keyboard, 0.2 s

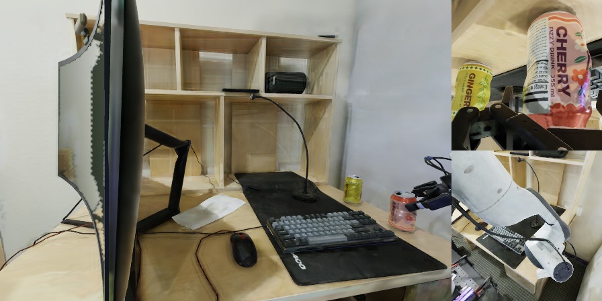R 598 267 567, -61 64 47, -60 1 -80, 88. Camera 355, 0 16 99, 100 -1 0

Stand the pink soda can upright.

> d20 r29 s15
